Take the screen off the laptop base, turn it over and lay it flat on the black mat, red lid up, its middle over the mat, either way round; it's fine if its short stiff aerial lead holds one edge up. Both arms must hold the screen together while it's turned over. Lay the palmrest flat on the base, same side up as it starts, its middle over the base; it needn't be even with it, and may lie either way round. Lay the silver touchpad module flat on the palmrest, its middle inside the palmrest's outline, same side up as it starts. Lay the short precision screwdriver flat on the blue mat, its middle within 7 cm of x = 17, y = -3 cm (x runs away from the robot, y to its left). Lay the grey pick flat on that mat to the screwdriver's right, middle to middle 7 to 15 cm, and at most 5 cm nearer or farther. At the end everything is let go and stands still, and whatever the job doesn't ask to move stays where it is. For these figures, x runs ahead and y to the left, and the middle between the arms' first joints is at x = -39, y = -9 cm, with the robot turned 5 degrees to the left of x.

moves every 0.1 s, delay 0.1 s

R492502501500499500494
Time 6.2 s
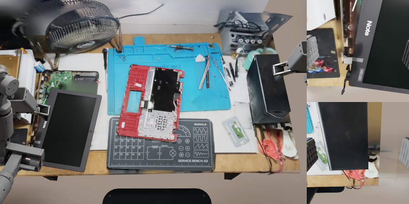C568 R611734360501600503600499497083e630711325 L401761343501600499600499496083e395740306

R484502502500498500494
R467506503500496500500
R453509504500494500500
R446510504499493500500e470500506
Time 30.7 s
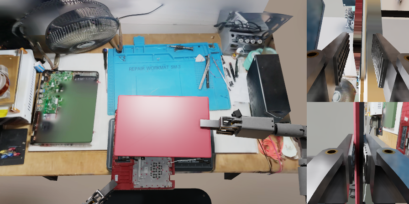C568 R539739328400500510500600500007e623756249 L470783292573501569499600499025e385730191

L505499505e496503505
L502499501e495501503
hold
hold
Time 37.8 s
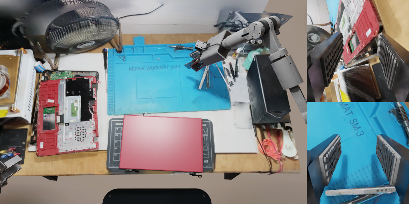C568 R537767405456587522535494593040e613712327 L392763306558548566469588464038e333674199

R490511550515483491500
R492513539512487493500
R495513521507493496500
R497510507502498499500
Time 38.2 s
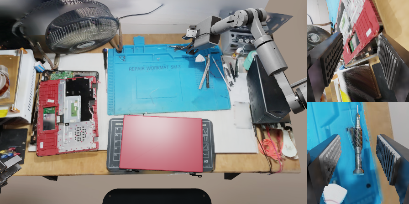C568 R534772422460586531515473595040e602704332 L392763306558548566469588464038e333674199

R499506502
hold
hold
hold
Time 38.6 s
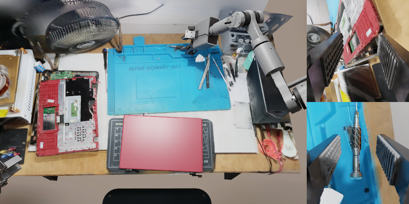C568 R534774422460587530514474595040e600704332 L392763306558548566469588464038e333674199

hold
R497504501500500500487
R493508501500500500487
R491512501500501500490
R492515502
R495513501
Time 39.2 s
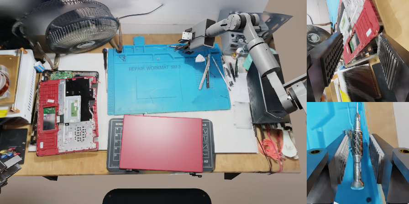C568 R531778423460587531515473595023e597703332 L392763306558548566469588464038e333674199

R496509501
R498504501
hold
hold
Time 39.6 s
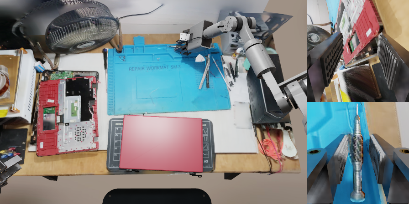C568 R530780424460586531515473595024e594703332 L392763306558548566469588464038e333674199

hold
R500500500500500500495
R500500500500500500495
R500500500500500500495
R500500500500500500493
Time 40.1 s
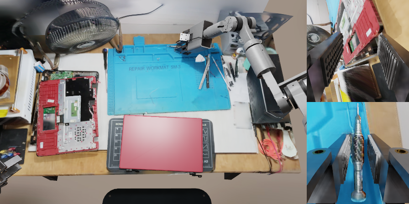C568 R530781424460586531515473595018e594703332 L392763306558548566469588464038e333674199

R500500500500500500493
R500500500500500500493
R500500500500500500495
R500500500500500500495
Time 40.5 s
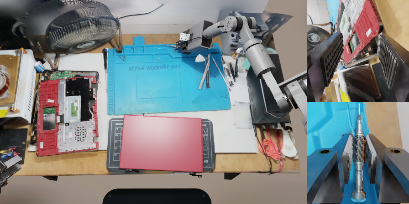C568 R530781424460586531515473595014e594703332 L392763306558548566469588464038e333674199

R500496500500500500495
R500493500500500500507
R495489493499500500500
R490486485
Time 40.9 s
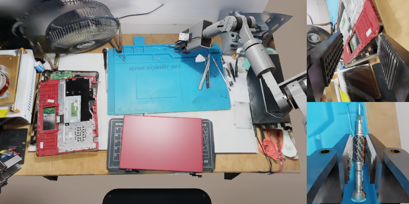C568 R528779423460586530515473595014e594703332 L392763306558548566469588464038e333674199

R482487474497499500500
R477491465495499501500
R474494461494500501500
R473497459493500501500
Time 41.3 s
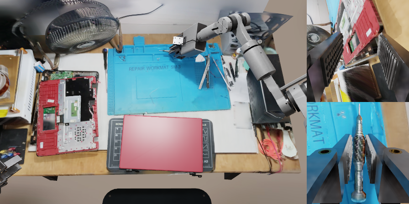C568 R520773409459588524516480597014e596706330 L392763306558548566469588464038e333674199

R471501459491499501500
R472506459490499501500
R474508463491500502500
R476509467491500502500
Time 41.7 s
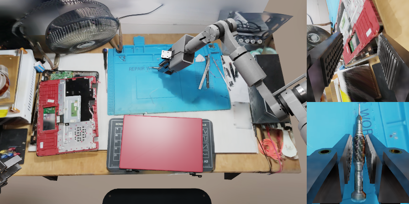C568 R510775395458590513515492599014e592709329 L392763306558548566469588464038e333674199

R485511478494500501500
R492511489
R497509495
R499507498
